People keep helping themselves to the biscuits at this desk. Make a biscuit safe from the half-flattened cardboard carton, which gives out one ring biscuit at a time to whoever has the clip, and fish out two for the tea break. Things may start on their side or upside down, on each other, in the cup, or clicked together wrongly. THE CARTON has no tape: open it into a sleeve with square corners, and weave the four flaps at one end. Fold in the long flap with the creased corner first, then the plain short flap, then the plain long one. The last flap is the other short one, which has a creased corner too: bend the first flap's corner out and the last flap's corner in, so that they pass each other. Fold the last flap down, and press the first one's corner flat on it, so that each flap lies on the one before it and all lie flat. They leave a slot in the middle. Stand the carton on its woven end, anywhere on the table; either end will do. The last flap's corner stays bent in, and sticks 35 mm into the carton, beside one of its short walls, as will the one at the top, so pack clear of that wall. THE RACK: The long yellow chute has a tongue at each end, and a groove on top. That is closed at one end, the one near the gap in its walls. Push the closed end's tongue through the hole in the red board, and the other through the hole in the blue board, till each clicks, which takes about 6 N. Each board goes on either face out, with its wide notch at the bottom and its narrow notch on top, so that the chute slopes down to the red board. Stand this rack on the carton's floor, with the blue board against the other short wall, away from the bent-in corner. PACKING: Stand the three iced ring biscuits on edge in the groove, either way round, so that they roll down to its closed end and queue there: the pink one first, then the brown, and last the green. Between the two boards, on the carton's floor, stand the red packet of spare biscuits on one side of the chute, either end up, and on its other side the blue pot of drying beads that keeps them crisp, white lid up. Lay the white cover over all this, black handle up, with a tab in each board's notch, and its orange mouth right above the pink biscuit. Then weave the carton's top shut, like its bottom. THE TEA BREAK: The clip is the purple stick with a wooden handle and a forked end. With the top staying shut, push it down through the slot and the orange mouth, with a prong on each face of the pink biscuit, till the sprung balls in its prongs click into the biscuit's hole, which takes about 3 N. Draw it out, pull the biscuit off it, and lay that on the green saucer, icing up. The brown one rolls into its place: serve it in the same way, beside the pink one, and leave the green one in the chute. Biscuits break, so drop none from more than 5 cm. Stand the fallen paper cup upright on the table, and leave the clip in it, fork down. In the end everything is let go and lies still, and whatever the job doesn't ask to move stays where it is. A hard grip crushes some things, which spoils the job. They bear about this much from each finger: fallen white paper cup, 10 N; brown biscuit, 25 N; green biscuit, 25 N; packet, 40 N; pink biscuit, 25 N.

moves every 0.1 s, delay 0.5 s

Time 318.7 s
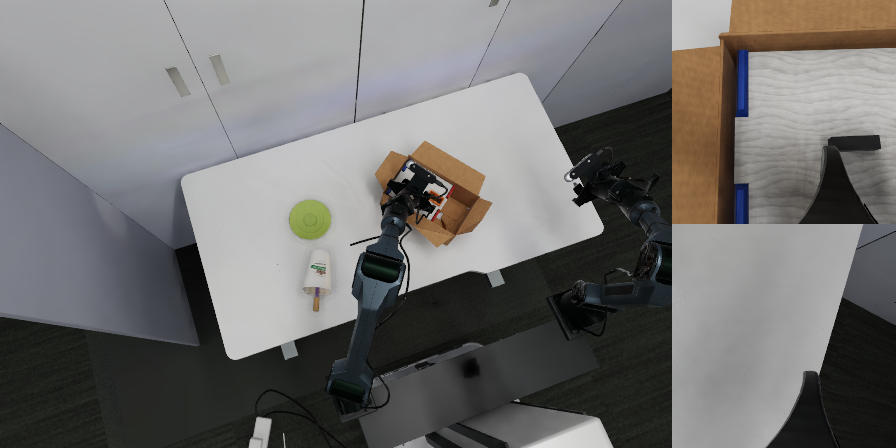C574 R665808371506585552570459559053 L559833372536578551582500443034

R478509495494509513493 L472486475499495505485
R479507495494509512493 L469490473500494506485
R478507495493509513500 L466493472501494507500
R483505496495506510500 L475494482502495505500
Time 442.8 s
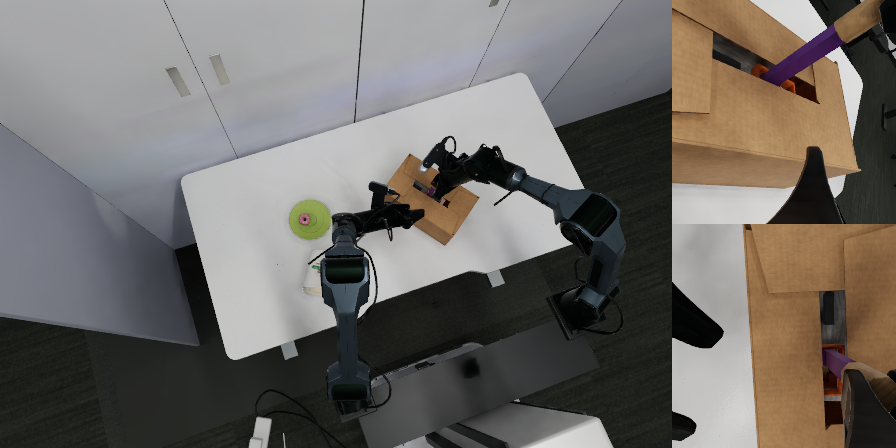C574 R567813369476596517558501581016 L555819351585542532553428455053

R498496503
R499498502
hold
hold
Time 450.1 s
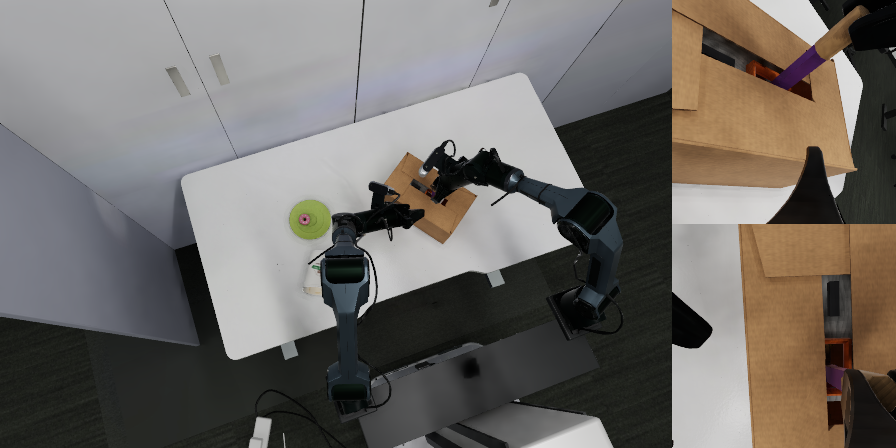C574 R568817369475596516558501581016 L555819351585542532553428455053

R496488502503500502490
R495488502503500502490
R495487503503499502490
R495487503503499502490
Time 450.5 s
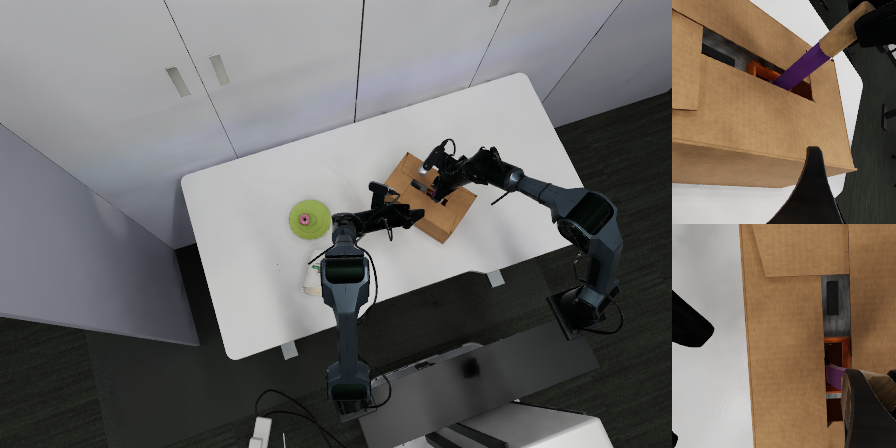C574 R568817369476596516558501581016 L555819351585542532553428455053

R495488503503500502490
R496490502
R497493502
R498496502
R499498501
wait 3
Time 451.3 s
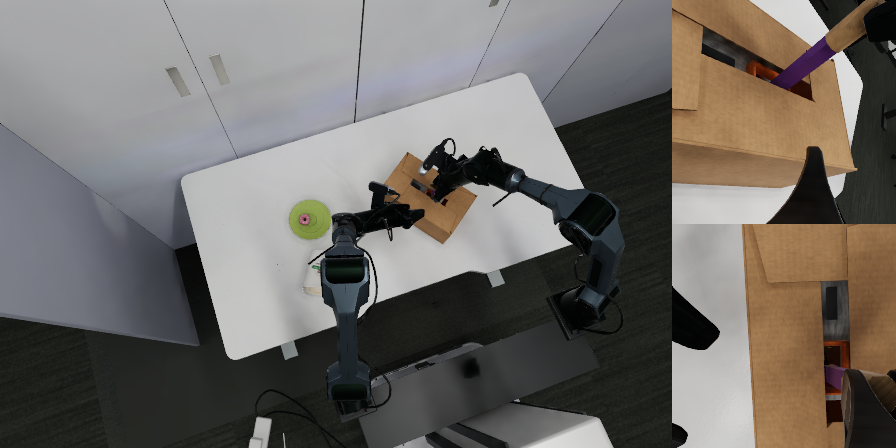C574 R567815369475595518558500582016 L555819351585542532553428455053

R502501502
R503502504
R503505504
R502507503
R502510503
R503514502
R504517501
R504518500
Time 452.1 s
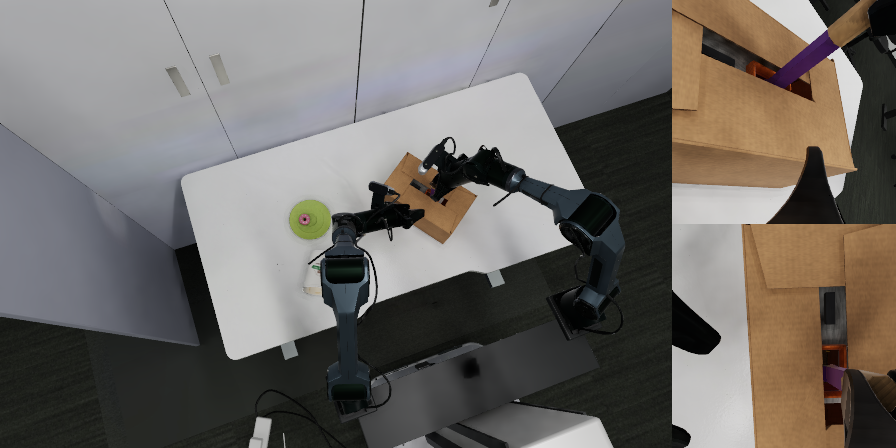C574 R567814369474595518558500582016 L555819351585542532553428455053

R504517499498500498490
R505517499498500498490
R505519498497500498490
R505519498497500498490
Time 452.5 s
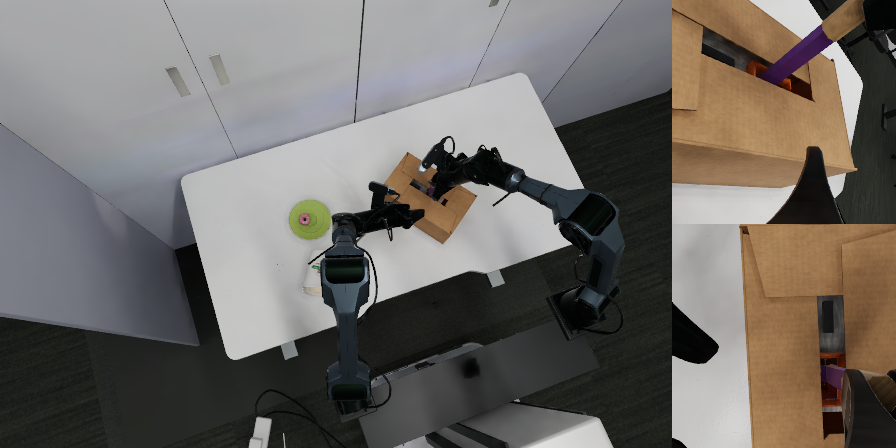C574 R566814370473594520558499582016 L555819351585542532553428455053

R506517498497500498490
R506514498498500498490
R506512498
R506511498498500498490
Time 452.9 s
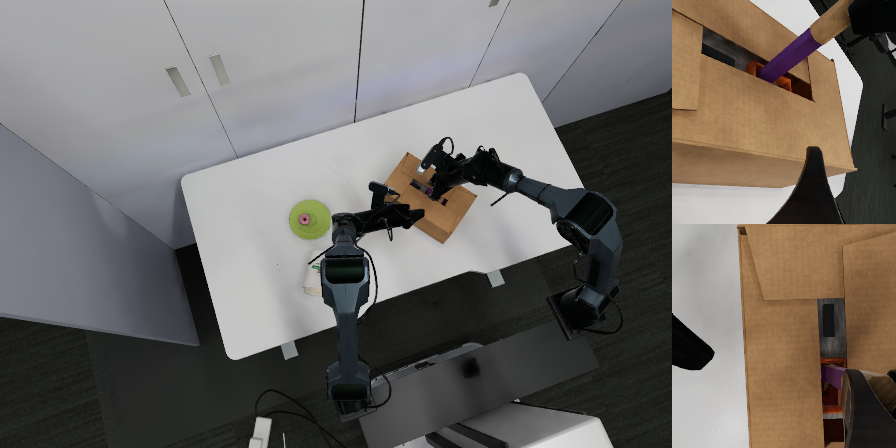C574 R565816371472594520558499582016 L555819351585542532553428455053

R506511498497501498490
R506511498497501498490
R506509498
R504505499
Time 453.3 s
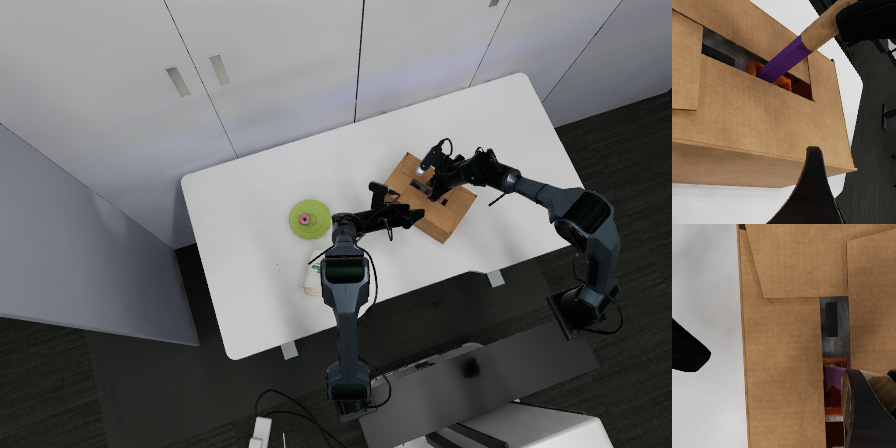C574 R565818371473594520558499582016 L555819351585542532553428455053

R503503499
R503503499
R503503499
R502503499
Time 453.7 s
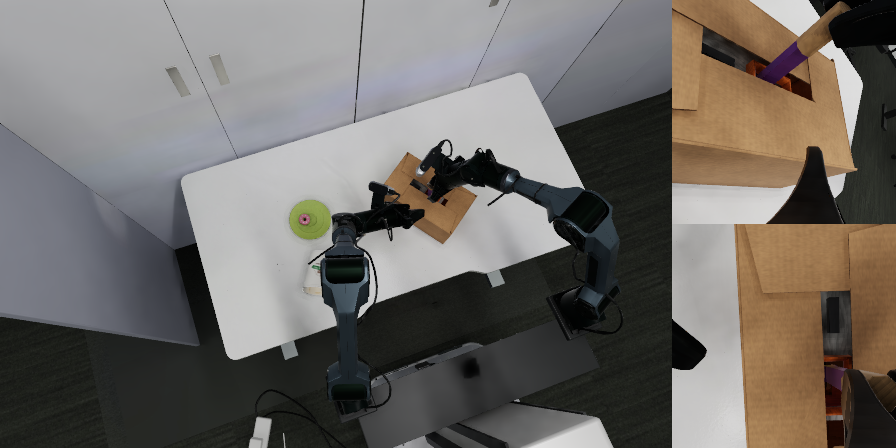C574 R566820370474595519558500582015 L555819351585542532553428455053

R502503498
R502503498
R502502499
R502502499
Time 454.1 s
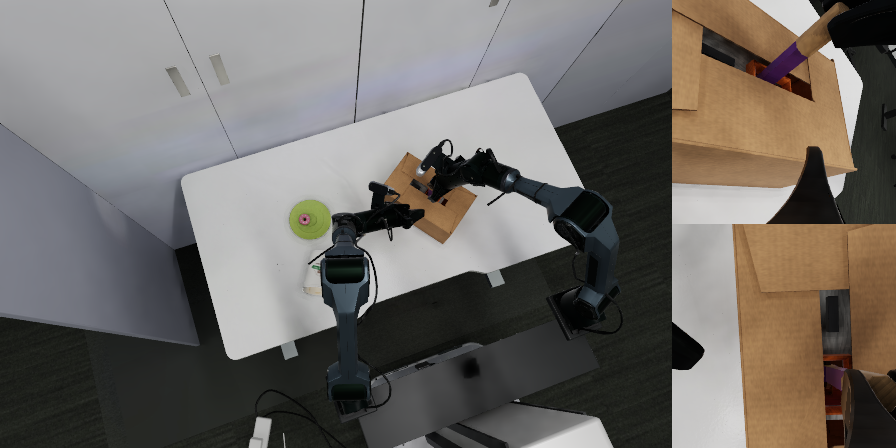C574 R566820371473595519558500581015 L555819351585542532553428455054

R502502499
R501502499
R501502499
R501502499
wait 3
R500498500
R500494500
R499491500
R499488500
R498484500501499500490
R496480501
R495477501
R494473502502500502490
R492474503503500503490
R491476504504500504490
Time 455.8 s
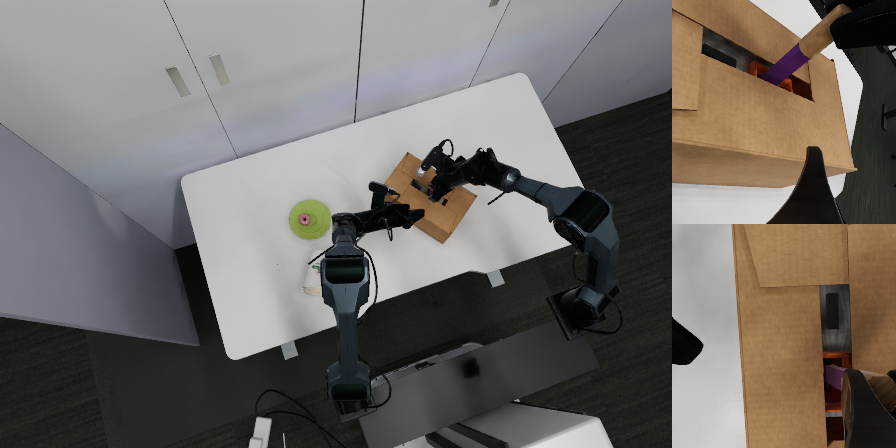C574 R567820370475595517558501581016 L555819351585542532553428455054

R491478504504500504490
R491479505504500504490
R491479505504500504490
R490479505504500505490
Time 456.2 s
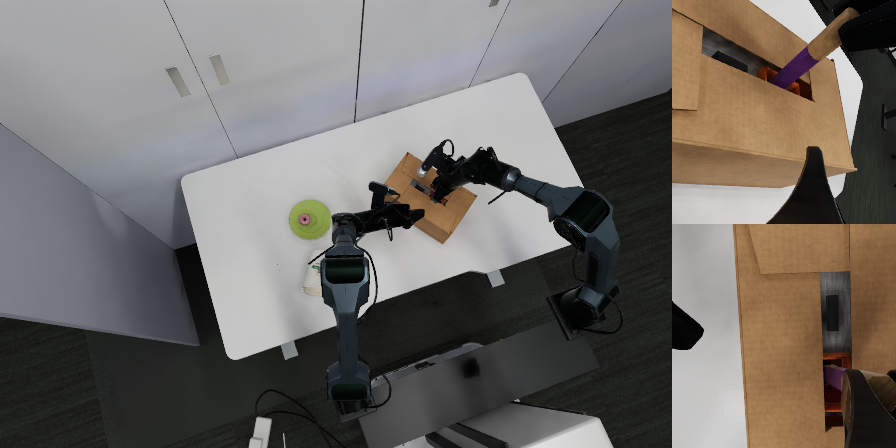C574 R568819369477596515558501582016 L555819351585542532553428455054

R491482505504500504490
R493488504503500503490
R495493502
R497497501
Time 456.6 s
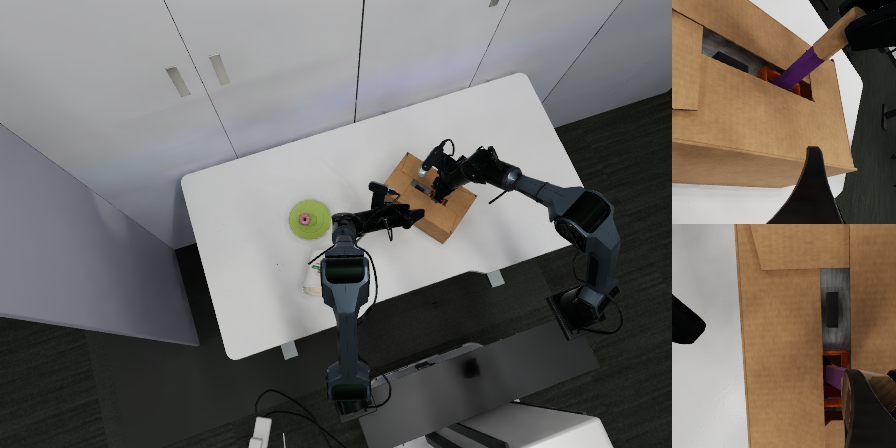C574 R569818369478596515557501582016 L555819351585542532553428455054

R498498501
R498499501
R498499501
hold
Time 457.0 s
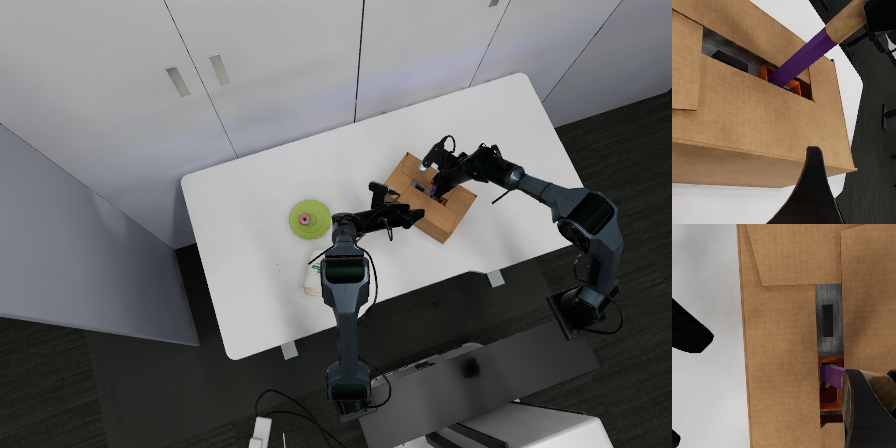C574 R567814370476595517558500582016 L555819351585542532553428455054

hold
hold
hold
R502500500
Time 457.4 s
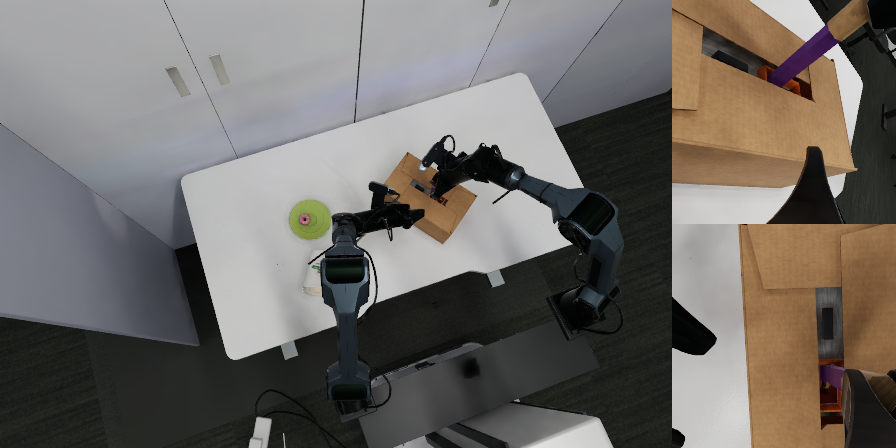C574 R567813370475595517558500582016 L555819351585542532553428455054

R505500499
R507500498
R508500497
R508500496
R507500496
R506500497
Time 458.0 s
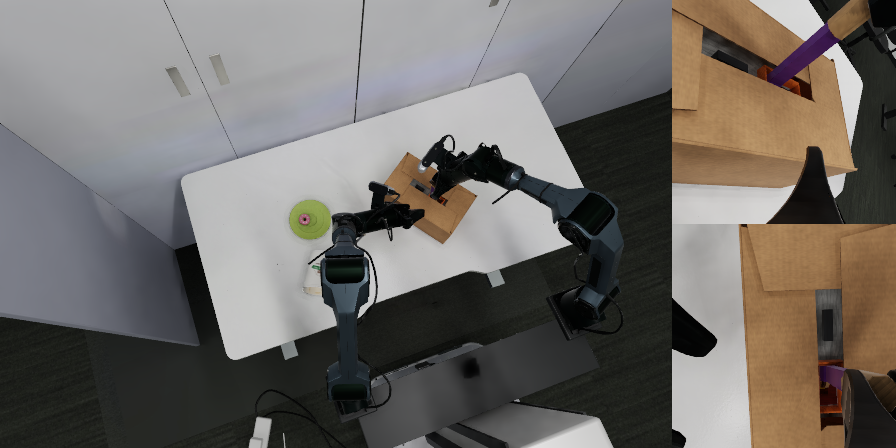C574 R567813370475595518558500582016 L555819351585542532553428455054

R506499498
R506499497
R506498497
R506498497
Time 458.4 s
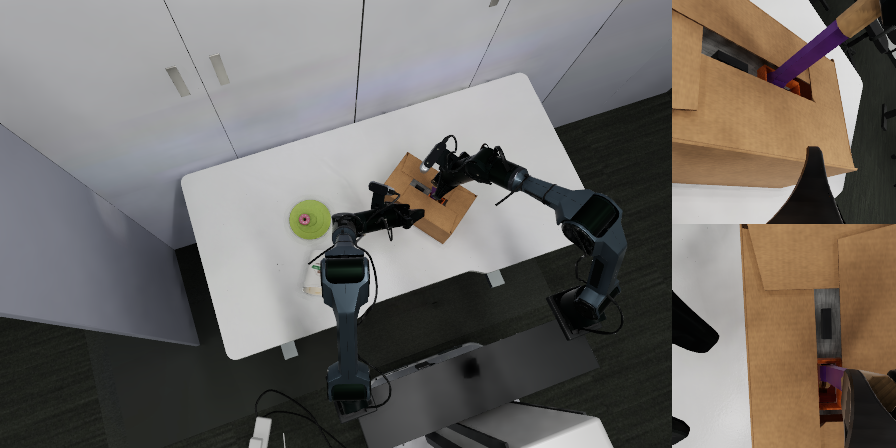C574 R567812370474595519558500582016 L555819351585542532553428455054

R506498497
R506497497
R505496498
R505496498
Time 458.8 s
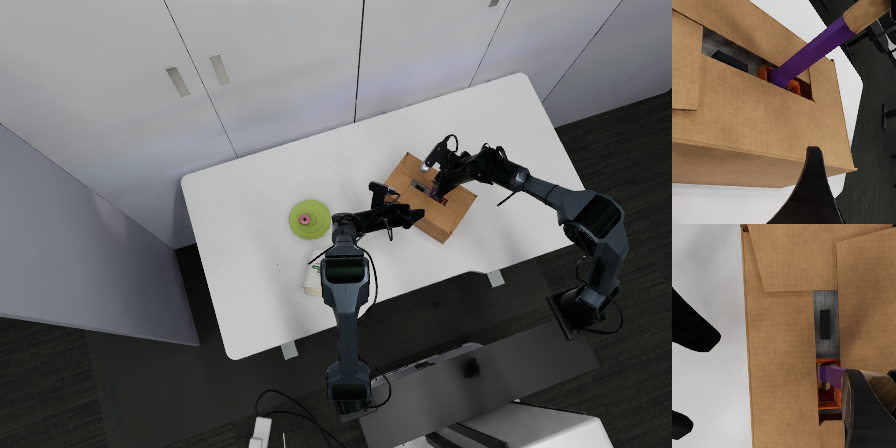C574 R567810370473594520558499582016 L555819351585542532553428455054

R505496498
R505496498
R505496498
R505496498
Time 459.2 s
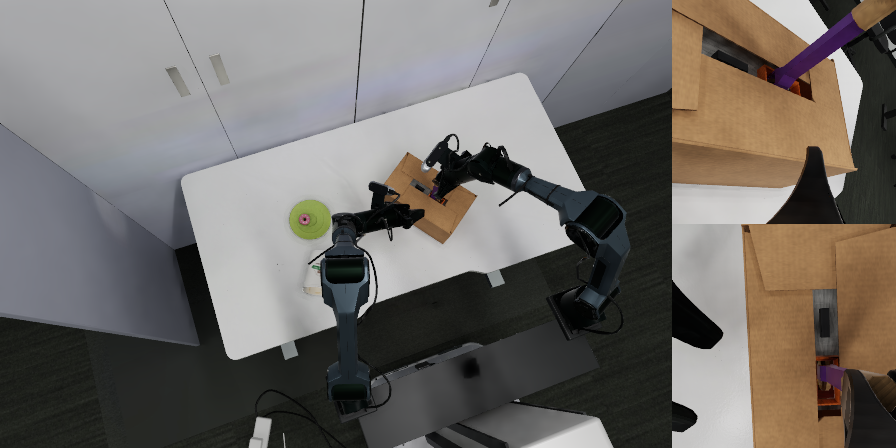C574 R568809369473594519557500582016 L555819351585542532553428455054

R506497498
R506498498
R506500497
R505501498
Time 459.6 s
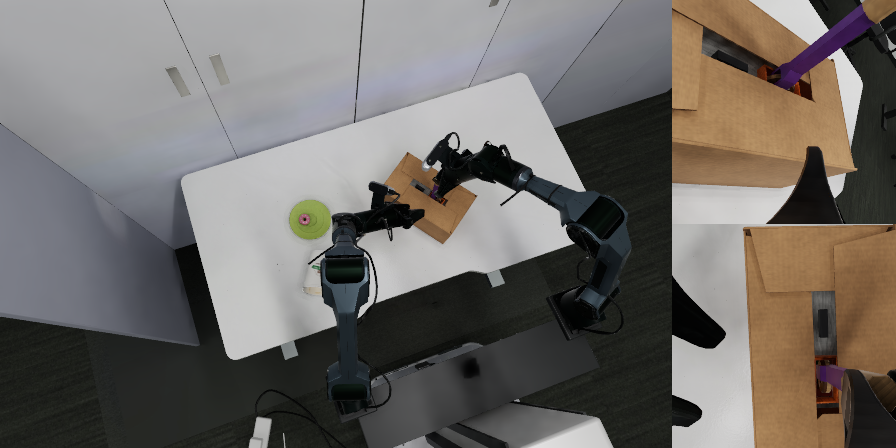C574 R567807369473594519557500582016 L555819351585542532553428455054

R505502498
R505502498
R505502498
R505502499
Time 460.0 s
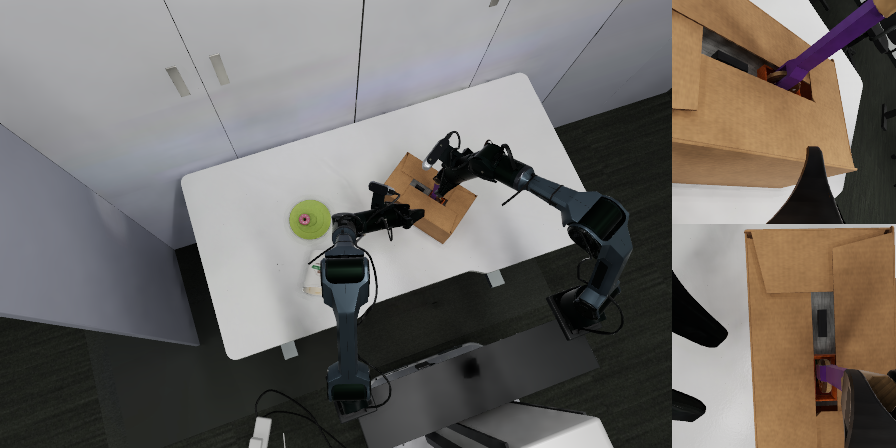C574 R568806369473594519557500582016 L555819351585542532553428455054

R503501500
R502501500
hold
hold
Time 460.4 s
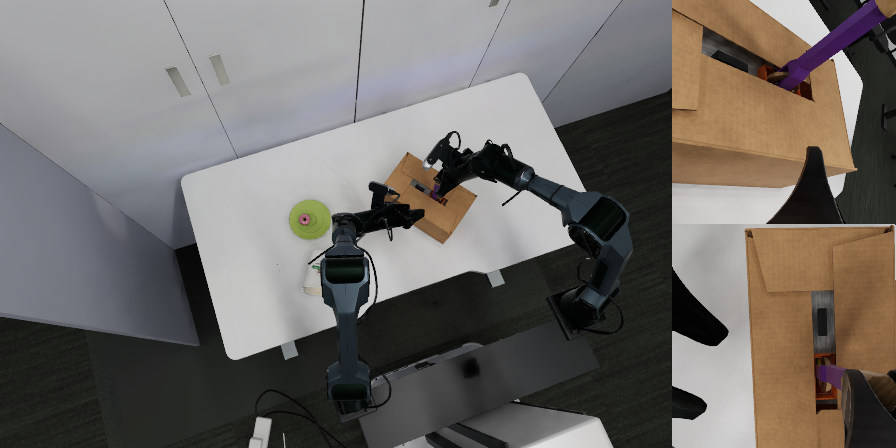C574 R568806369474595519557500582016 L555819351585542532553428455054

hold
hold
R499502500
R497504501
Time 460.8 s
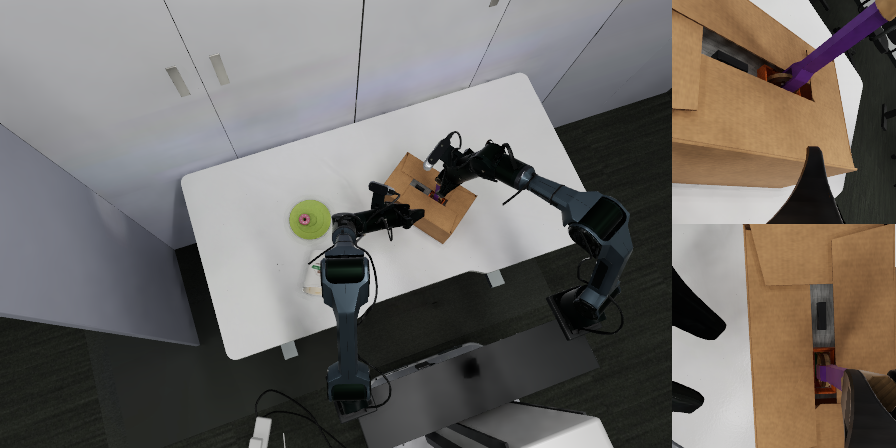C574 R569806369474595518557500582016 L555819351585542532553428455054

R495504502
R494504503
R493504503
R493504503
R492504503
R492503503
R491503504
R490502504
R490502505
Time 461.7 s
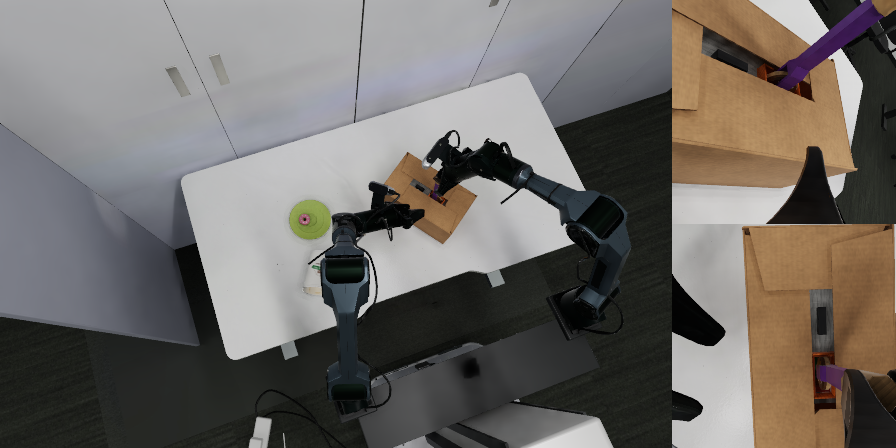C574 R567806370474595518557500582016 L555819351585542532553428455054

R490502505
R491502503
R493501502
R493501502
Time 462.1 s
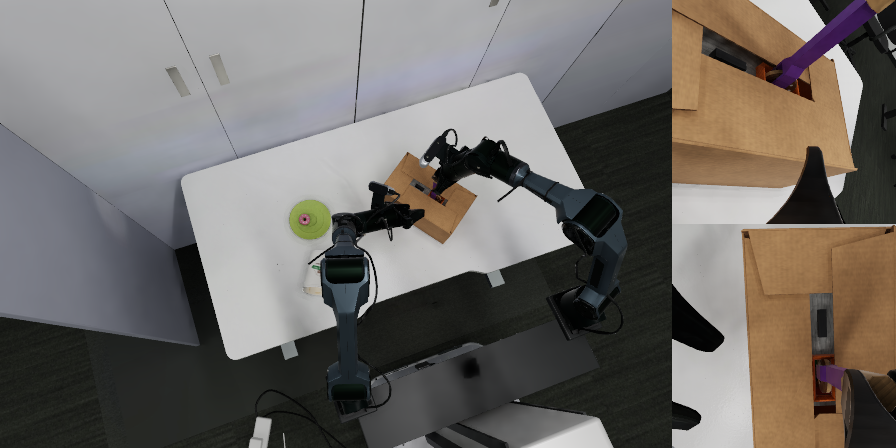C574 R566807371475595517557500582016 L555819351585542532553428455054

R494501502
R494501501
R494501501
R494501501
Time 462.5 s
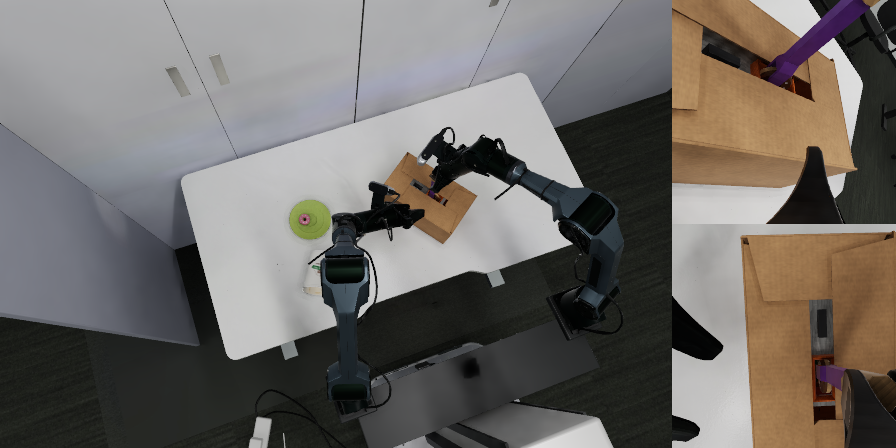C574 R565807372476596517557500582016 L555819351585542532553428455054

R495500501
R496500501
R497499501
R498499500
R499500500
hold
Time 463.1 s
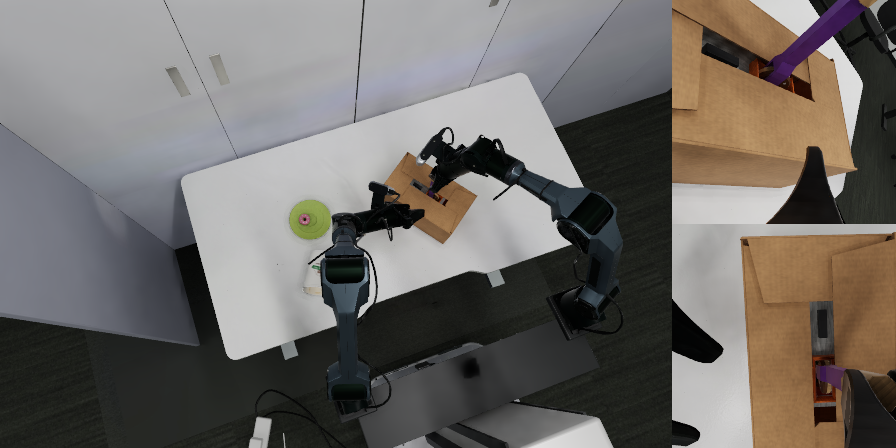C574 R565807372476595517557500582016 L555819351585542532553428455054

hold
R502499499
R503497498
R504495498
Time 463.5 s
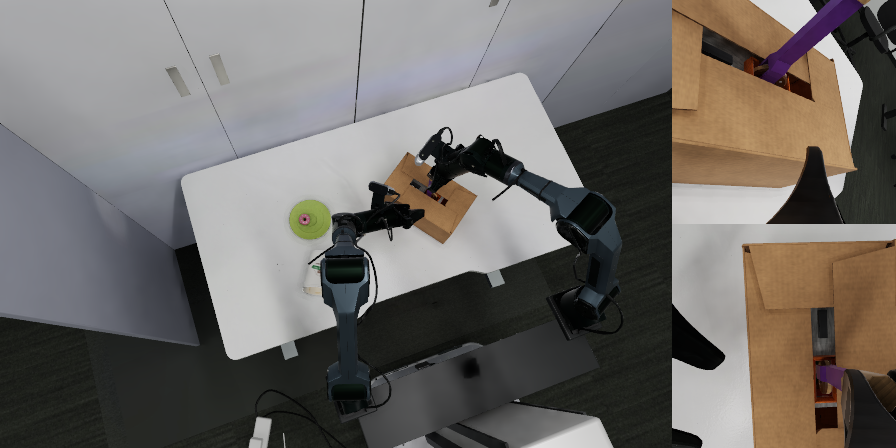C574 R564807372475595518558500582016 L555819351585542532553428455054

R505494497
R505492497
R505491497
R504491497
R505490497
R505489497
R506489496
R506485495
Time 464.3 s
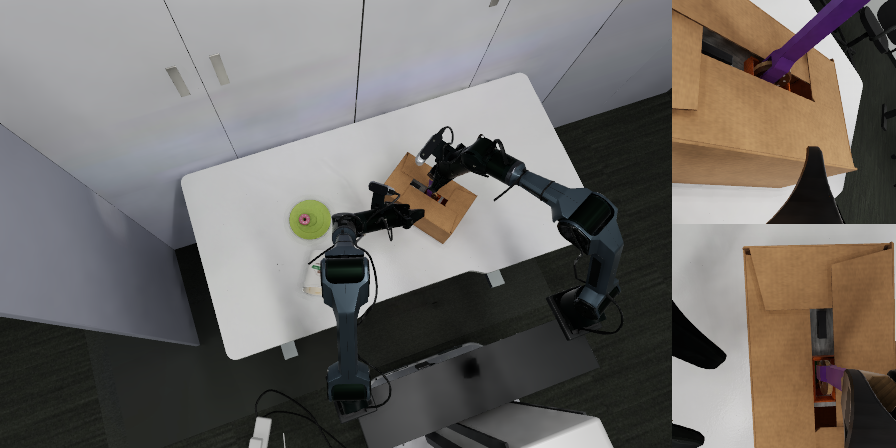C574 R564806372474595519558500582016 L555819351585542532553428455054

R507481495
R507475494
R508472494
R508480494
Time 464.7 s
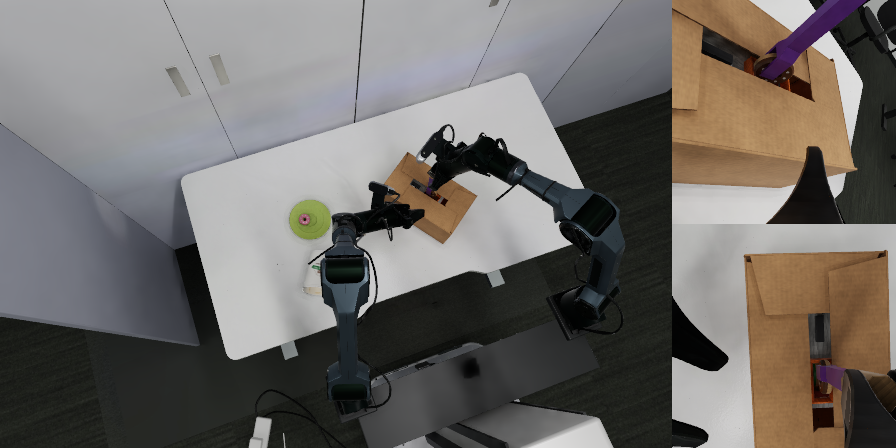C574 R564803373473594520558499582016 L555819351585542532553428455054

R508490494
R507497495498500498490
R507500495498500498490
R507500495498500498490
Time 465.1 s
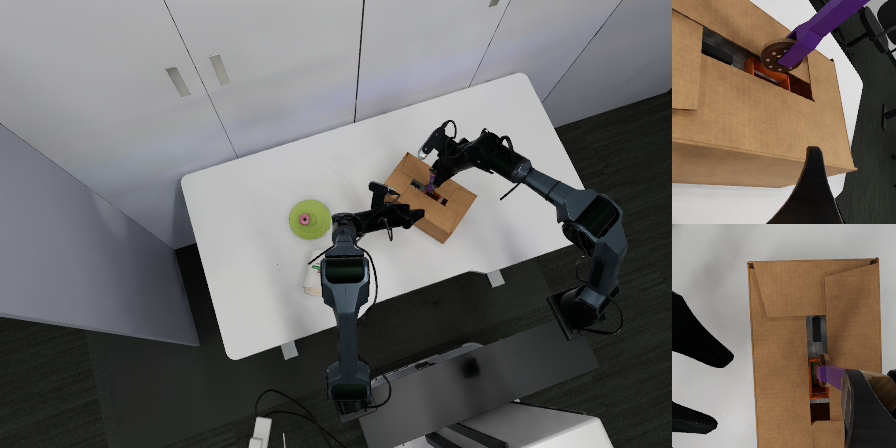C574 R564796373473594520558500582016 L555819351585542532553428455054

R507500495498500498490
R506501496
R505502497
R503502498
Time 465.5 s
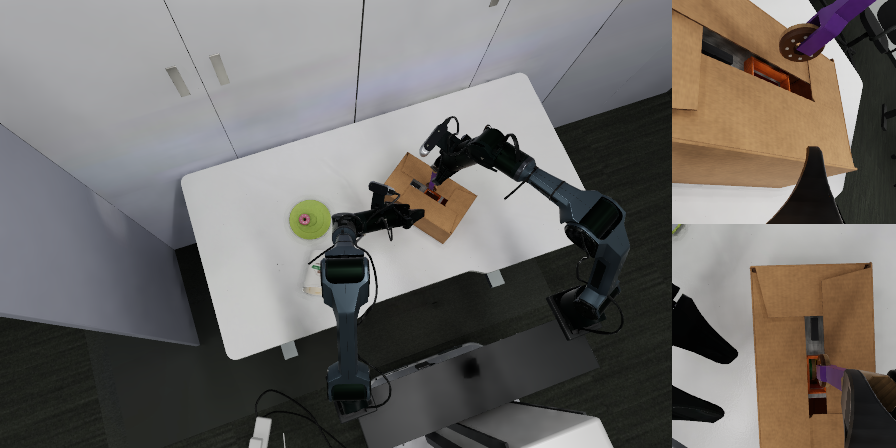C574 R564793373473594520558500582016 L555819351585542532553428455054

hold
hold
hold
hold
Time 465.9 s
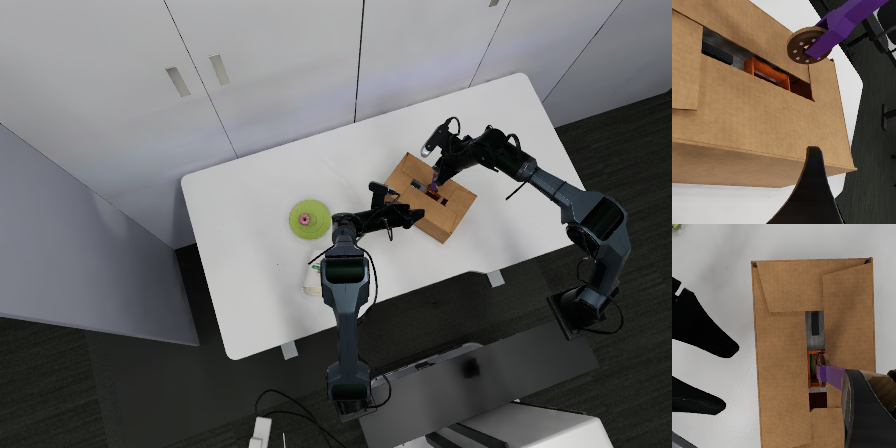C574 R565793372473595519557500582016 L555819351585542532553428455054

R502498485497501504490 L497498509500494501500
R504496470494502508490 L493497518500489502500
R503495462493503511490 L490496525500485503500
R502494461493504514490 L486495527500483503500
R503495460493505514490 L485494527500482502500
R503496460494505514490 L484493526500482502500
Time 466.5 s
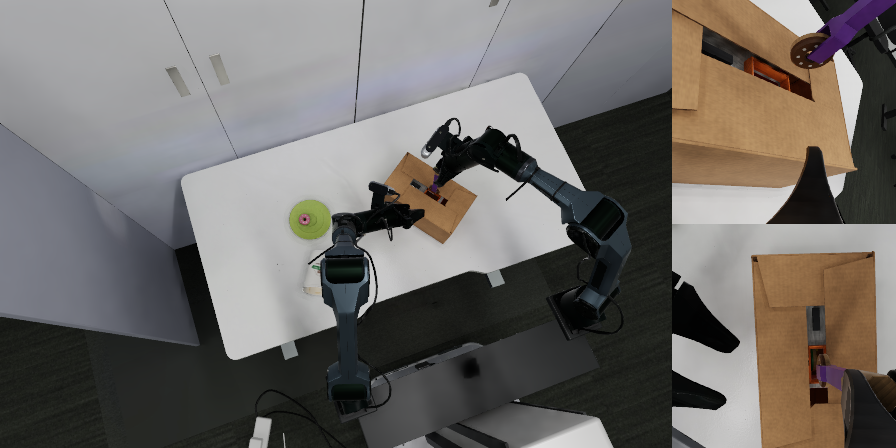C574 R566793371474595518557500582016 L555819351585542532553428455054

R506498461494506513490 L483494524499482502500
R508499462494507513490 L482495522498482502500
R509500465494508512490 L482495520498483502500
R509501467494510513490 L478495520497480502500
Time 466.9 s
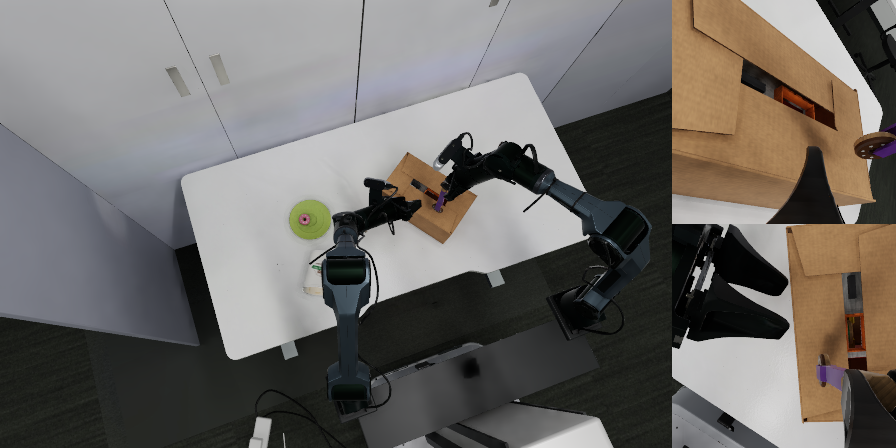C574 R570792358466594511560513579016 L552818358578544544561429463054

R509502468493513513490 L474495521496478502500
R503501476492515514490 L470496520494476501500
R498499484491517514490 L469496517494475501500
R494497493491519513490 L469497513492475500500
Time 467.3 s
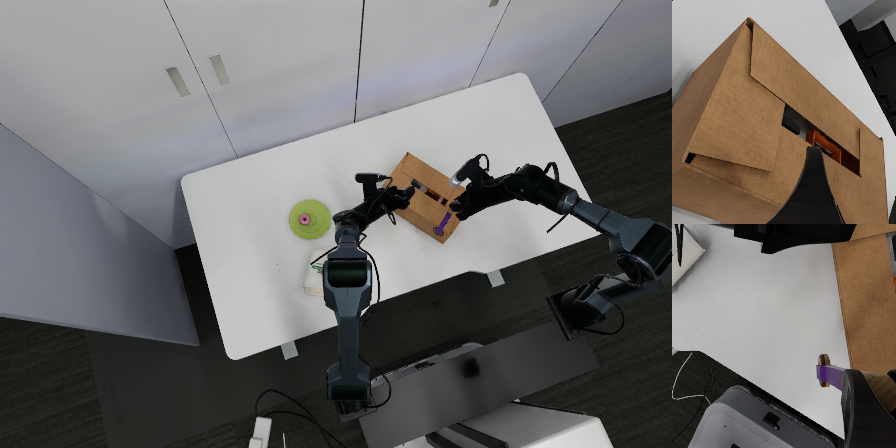C574 R574792344455589506564527572016 L547817366567546558568430476054

R493497497491519512490 L469498509491475499500
R495498500491520511490 L470500504490476498500
R497499501491520511490 L471501501490476498500
R499500502490521510490 L473502496489477497500
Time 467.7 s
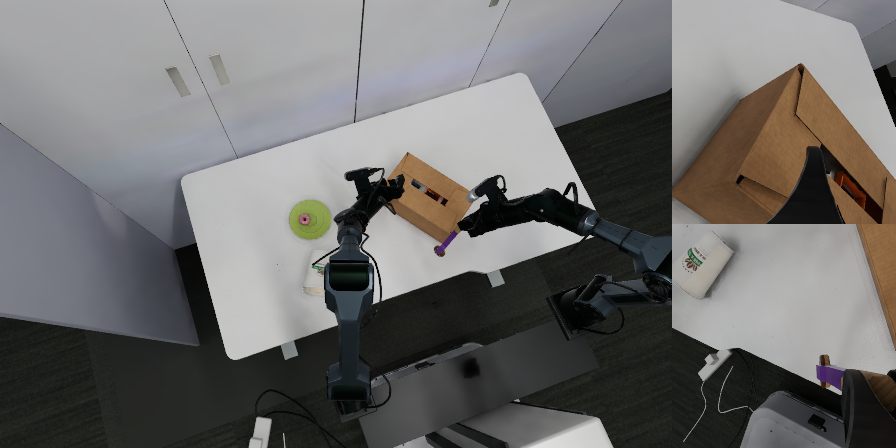C574 R578793333445583505569542560016 L539816373551550570572431496054

R501500503490521510490 L474503493488478497500
R503501504490521509490 L477505488487479496500
R505503505491521508490 L479506485486479495500
R503502504494515505490 L483506482486480494500
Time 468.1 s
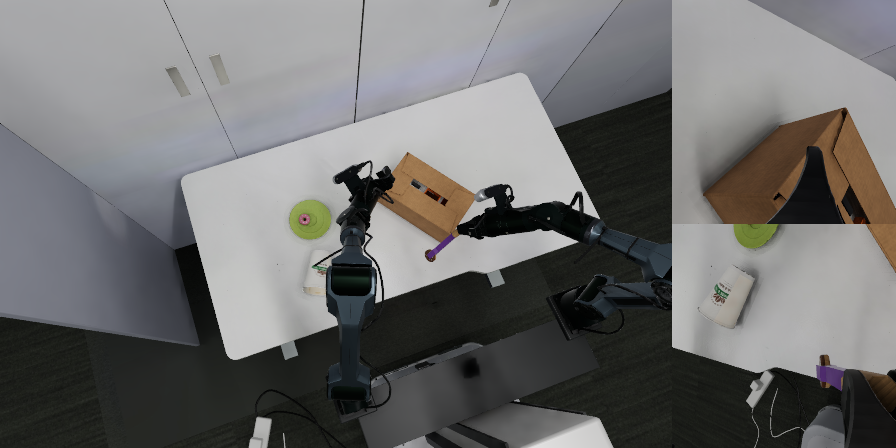C574 R577793331436576509573557537016 L528815376529557577567431525054

R501501504497509503490 L486507479485481493500
R500499503499504501490 L491507476484482492500
R500500503 L494508473484482491500
R499500502 L498507470483483490500
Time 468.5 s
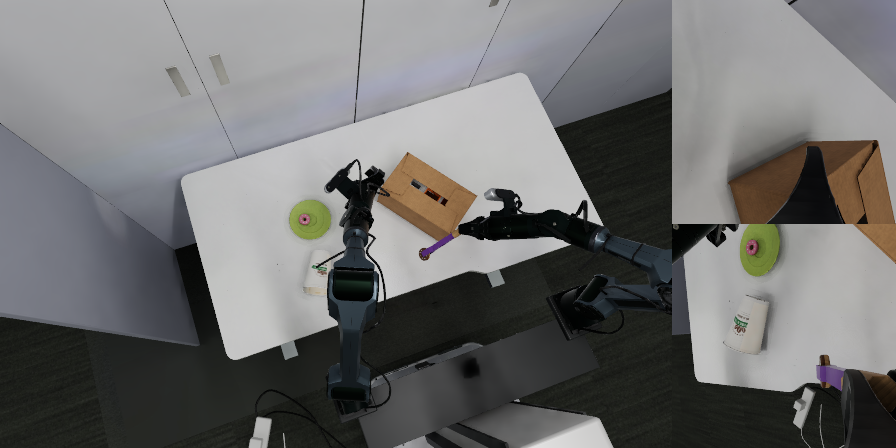C574 R578793331432571516573567514016 L520817374513566574554433550054

R499500502 L501507468483484490500
R500500502 L506506466482485489500
L510505465482486489500
L514504464482487487500
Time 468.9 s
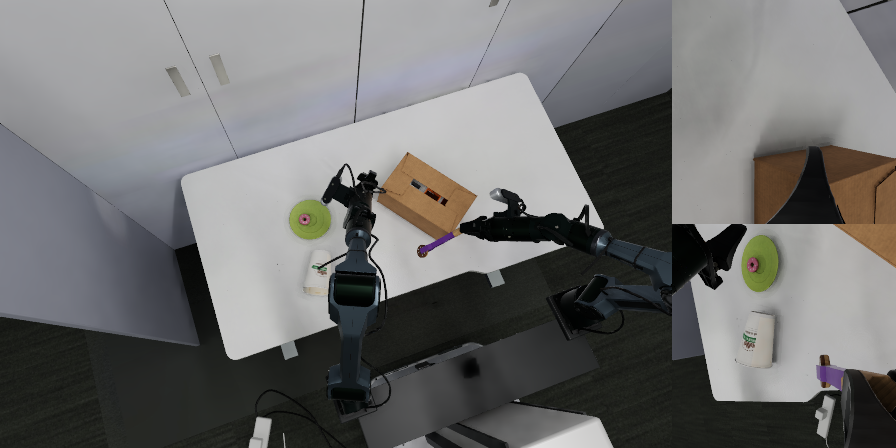C574 R579793331431570519572569506016 L517818369506575566539438568054

L517502463481488487500
L522500462481489486500
L525498461481490485500
L528494462482491484500
